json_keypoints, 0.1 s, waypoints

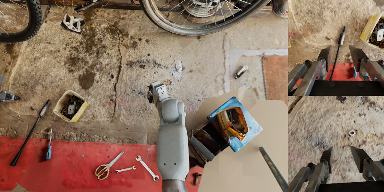R 601 -213 47, 49 22 -84, 41 -91 0, 37. L 494 366 224, 14 -6 -99, -11 -99 5, 36. Camera 322 -163 1028, 25 -1 -97, 4 -100 2
{"right": {"points": [541.8, -239.4, 148.2, 589.3, -187.2, 47.1, 612.3, -239.2, 47.0]}, "left": {"points": [477.3, 374.2, 342.8, 491.4, 338.7, 225.6, 497.4, 394.2, 222.9]}}

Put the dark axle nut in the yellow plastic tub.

{"right": {"points": [555.6, -242.4, 143.2, 607.2, -193.9, 42.3, 626.5, -246.7, 42.4]}, "left": {"points": [476.7, 373.8, 343.1, 491.4, 338.3, 226.0, 497.9, 393.6, 223.4]}}
